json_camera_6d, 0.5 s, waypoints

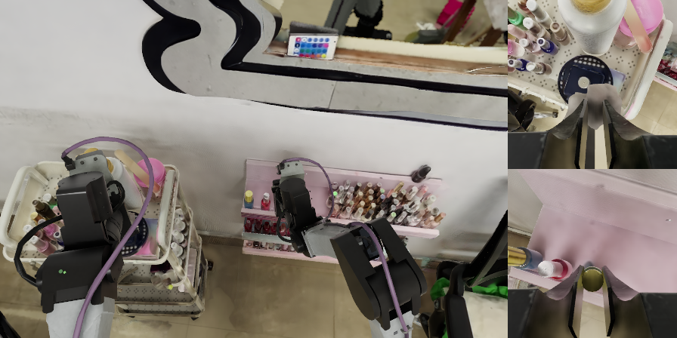R 79 74 1011, -16 -45 88, 98 -15 11, 19. L -259 91 685, -27 -27 92, 94 -29 19, 16. Camera 988, 2 -50 -87
{"right": {"position": [0.079, 0.074, 1.011], "rotation": [-0.086, -0.882, -0.464, 0.983, -0.152, 0.107], "gripper": 0.019}, "left": {"position": [-0.259, 0.091, 0.685], "rotation": [-0.213, -0.917, -0.337, 0.938, -0.289, 0.193], "gripper": 0.016}}

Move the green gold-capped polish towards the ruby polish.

{"right": {"position": [0.079, 0.081, 1.017], "rotation": [-0.087, -0.888, -0.451, 0.984, -0.147, 0.100], "gripper": 0.006}, "left": {"position": [-0.285, 0.113, 0.745], "rotation": [-0.184, -0.902, -0.391, 0.951, -0.264, 0.162], "gripper": 0.000}}
